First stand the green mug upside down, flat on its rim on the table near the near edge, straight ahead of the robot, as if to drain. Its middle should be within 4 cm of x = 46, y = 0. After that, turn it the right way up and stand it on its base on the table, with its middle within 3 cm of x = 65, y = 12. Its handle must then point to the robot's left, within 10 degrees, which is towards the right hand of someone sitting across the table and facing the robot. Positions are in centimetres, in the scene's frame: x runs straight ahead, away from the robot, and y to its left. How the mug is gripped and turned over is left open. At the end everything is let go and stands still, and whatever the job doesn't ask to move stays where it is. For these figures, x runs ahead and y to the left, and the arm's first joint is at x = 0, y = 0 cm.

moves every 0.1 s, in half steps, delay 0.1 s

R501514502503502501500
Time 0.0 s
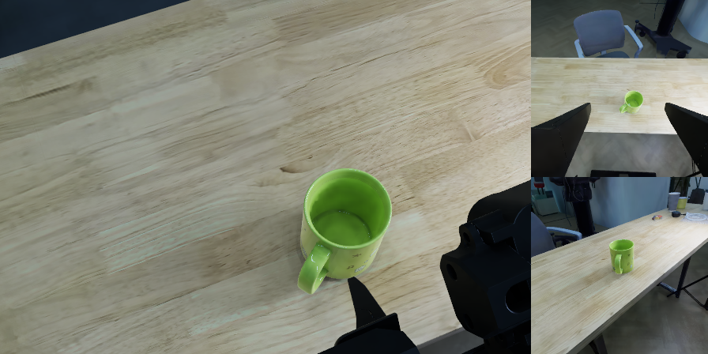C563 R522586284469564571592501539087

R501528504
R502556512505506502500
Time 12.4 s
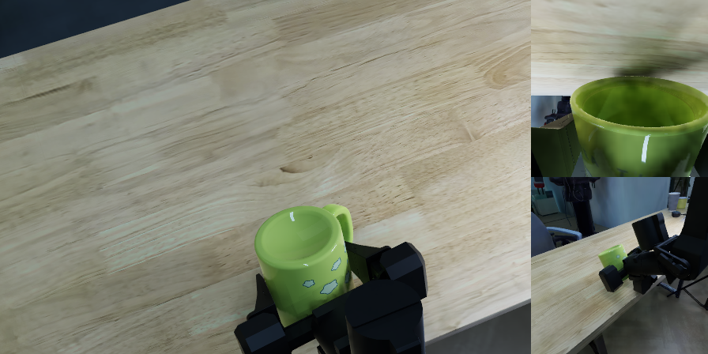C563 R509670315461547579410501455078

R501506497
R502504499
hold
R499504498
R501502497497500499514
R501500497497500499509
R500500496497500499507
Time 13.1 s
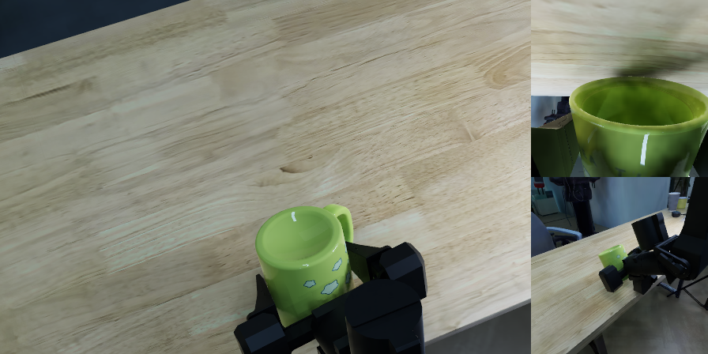C563 R509671314461548579411501455084

R499496496
R502494493
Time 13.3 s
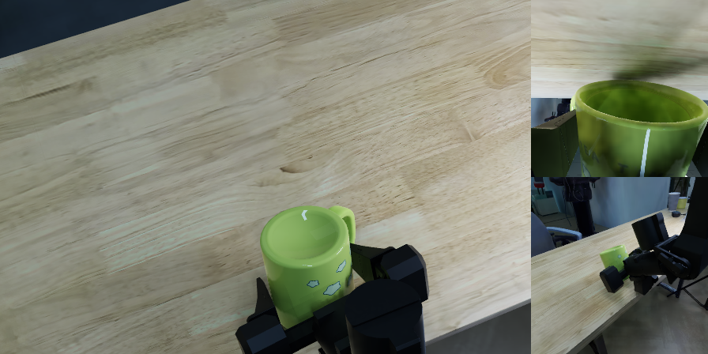C563 R509671314462549578410501456085

R505496490
R507496485
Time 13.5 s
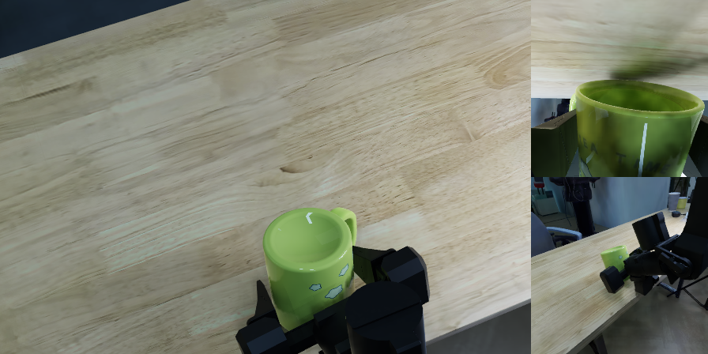C563 R510671313462549578410501455085

R508494482
R507496480
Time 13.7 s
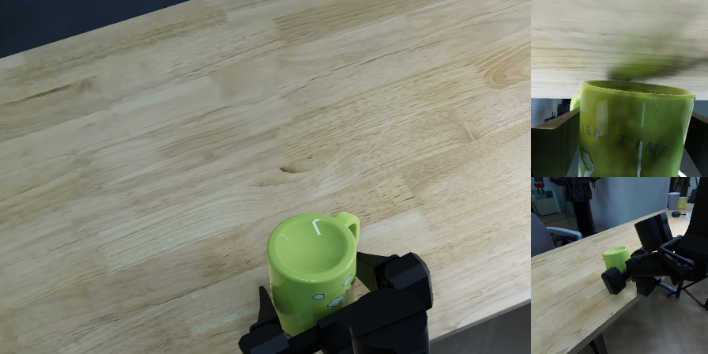C563 R510671311462549578410501456085

R508496482
R510498481
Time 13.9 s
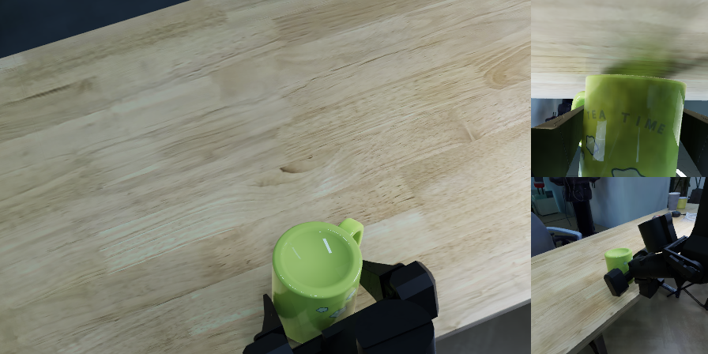C563 R511671309462549578410501456085

R510498481503500501500
R511494479505500502500
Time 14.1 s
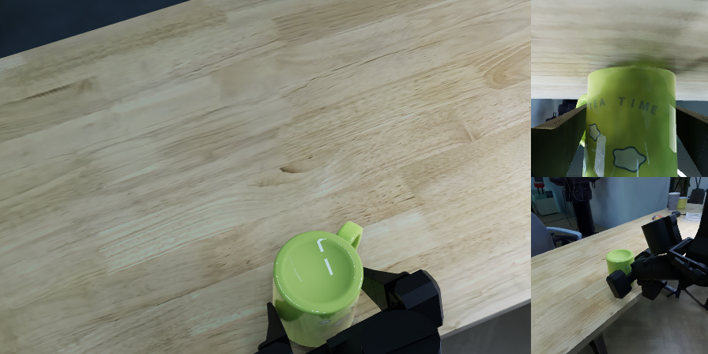C563 R512671307462549578410501456085

R512492474505500502500
R514492469505500502500
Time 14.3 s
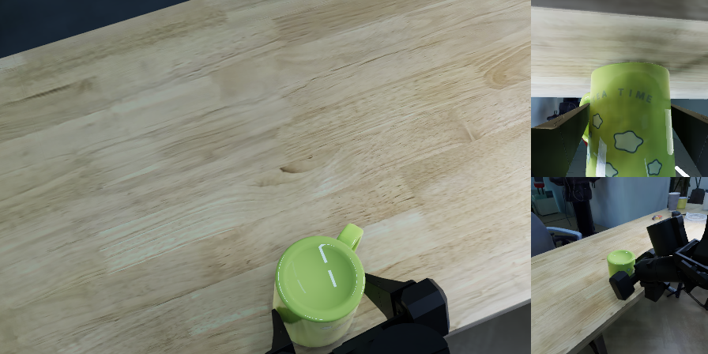C563 R514670305462547579410501456086

R516490468505500502500
R515486471508500504500
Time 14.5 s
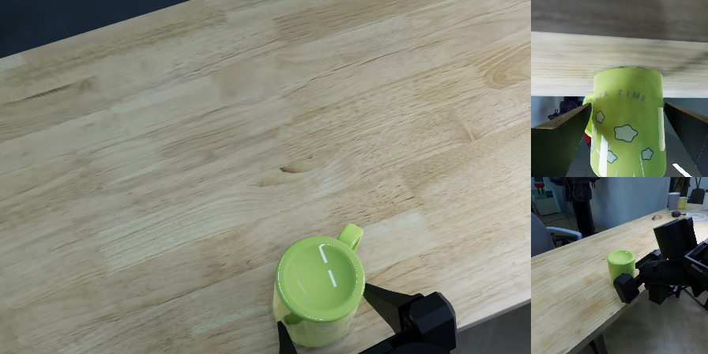C563 R515670302461546580410501456086

R511488472508500504500
R509490479505500502500
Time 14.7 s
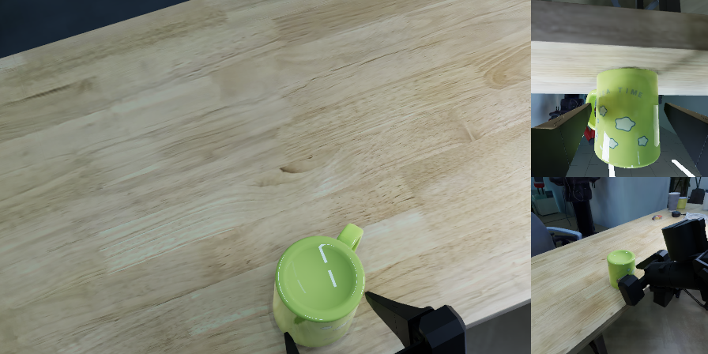C563 R516669299461543581410501456086

R508492486
R504494494
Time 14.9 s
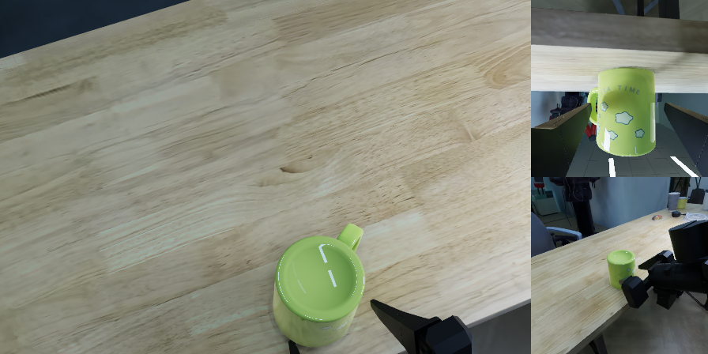C563 R517668297461542582410501456086

R499496498
hold
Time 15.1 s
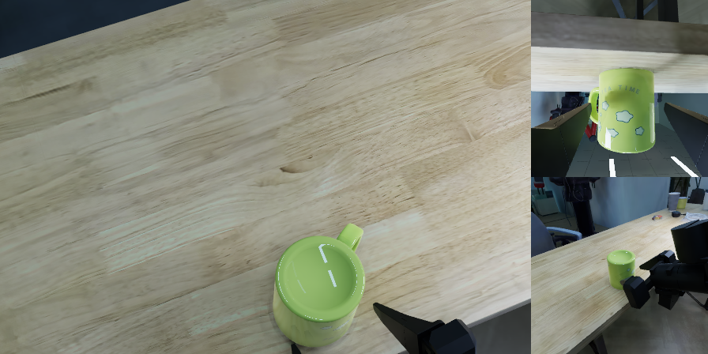C563 R518668297461542582410501456086

hold
hold
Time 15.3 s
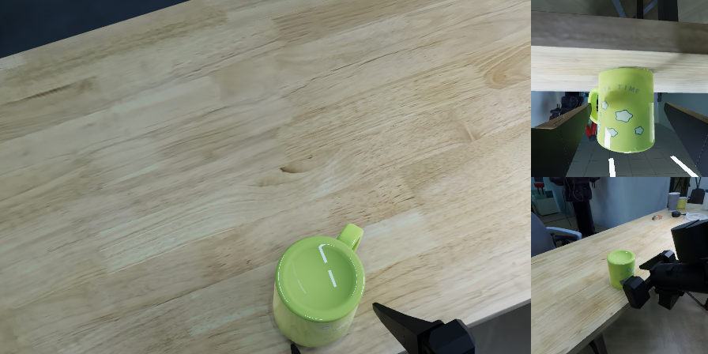C563 R518668297461542582410501456086

hold
R499496503503496501500
R498494507505492502500
R498496511508486504500
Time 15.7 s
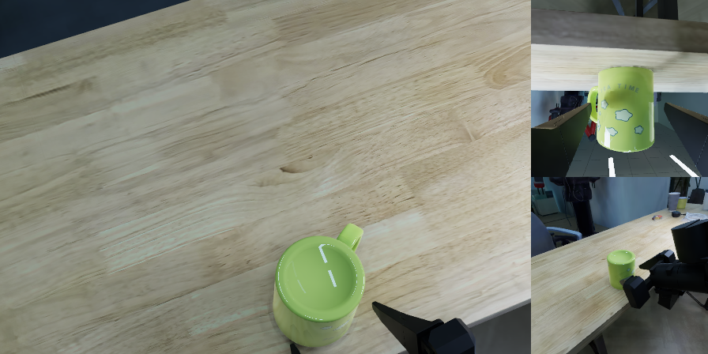C563 R517667297459541581411501455086

R497496514508484505500
R495494515508486505500
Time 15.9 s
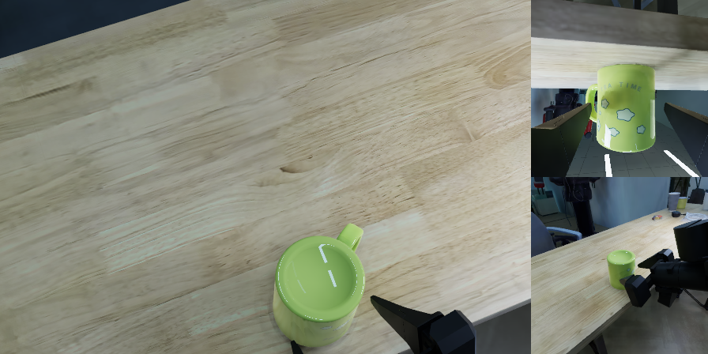C563 R517667298455538580413501450086

R494496517506488504500
R489498521505494502500
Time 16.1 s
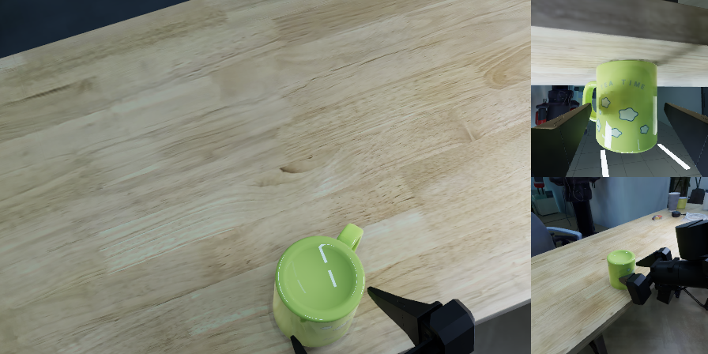C563 R517666300450535579416500446086

R485500523505498502500
R482502526
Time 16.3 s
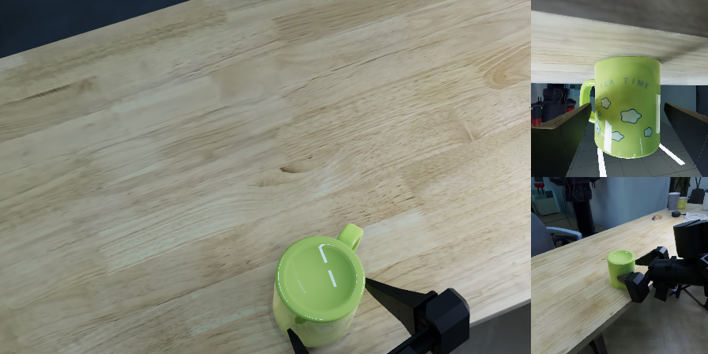C563 R516666302448534579417501445086

R479502529503500503500
R483502523
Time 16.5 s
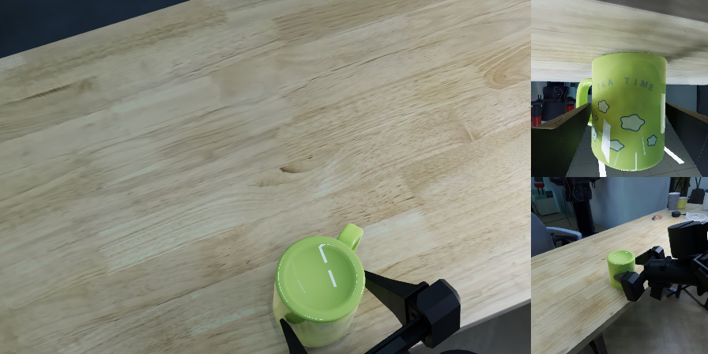C563 R514667305448532579417501445086

R487500518
R495502508501500502495
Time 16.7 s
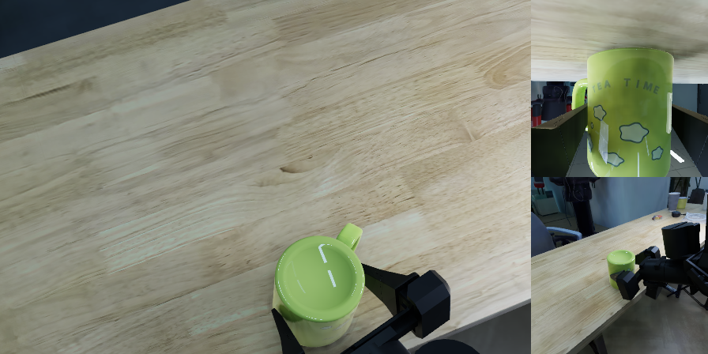C563 R512667307448531579417501445086

R497500503503500501495
R500500500502500499490
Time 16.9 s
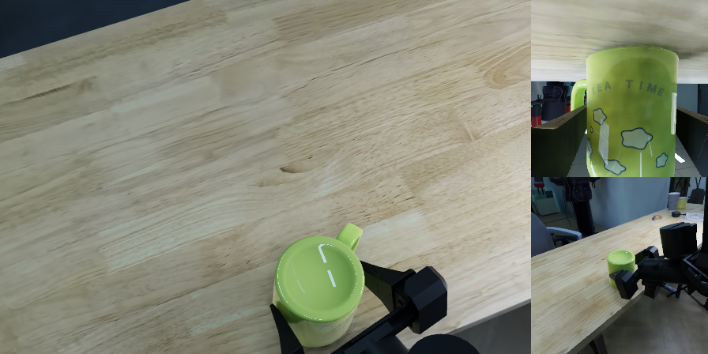C563 R512667307448531580416501445083

R500502500500500500495
R500498500500498500490
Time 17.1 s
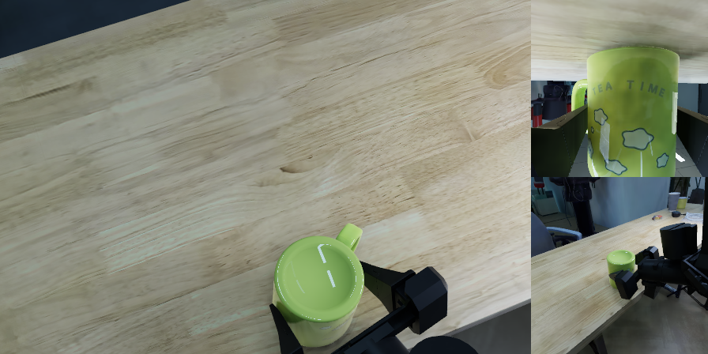C563 R512667308448531580416501445082

R500500500500500500490
R500500500500500500495
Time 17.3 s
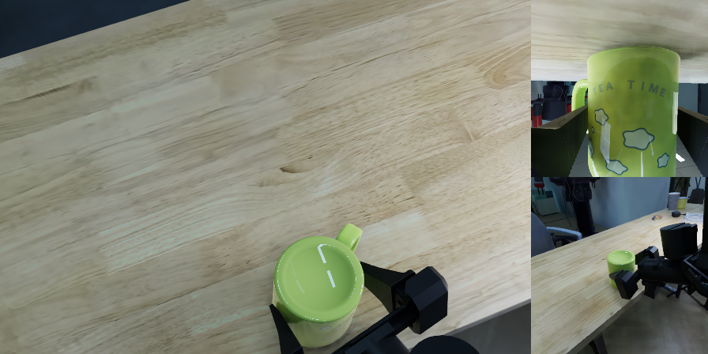C563 R512667308448531580416501445081

R500500500500500500490
R500500500500500500495
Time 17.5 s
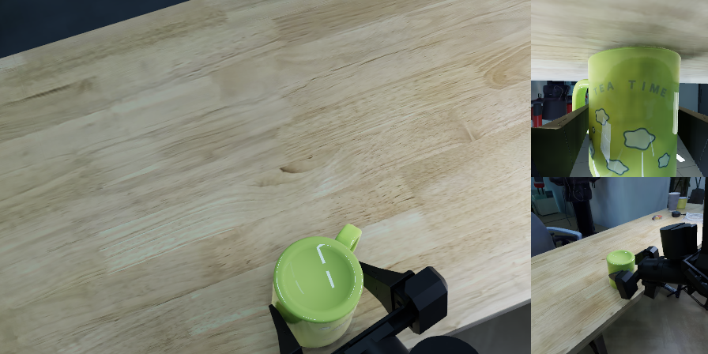C563 R512667308448531580416501445080

R500500500500500500495
R500500500500500500495
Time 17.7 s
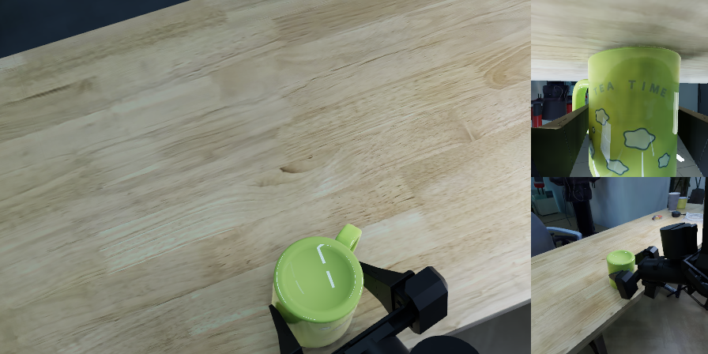C563 R512667308448531580416501445080

R500500500500500500505
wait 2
R497488503503498497500
R494478507505496492500
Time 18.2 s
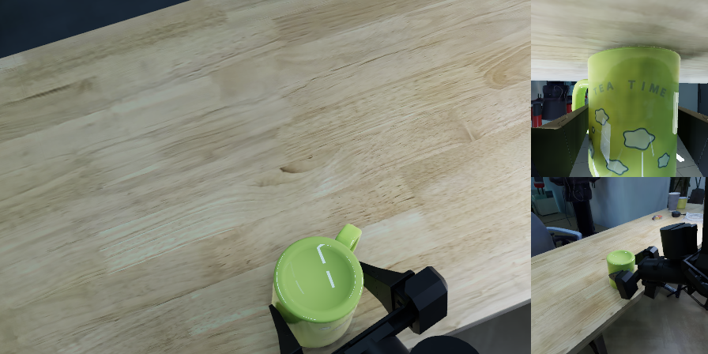C563 R512667308448531580416501445081

R485460512513492484500
R478446517519490478500
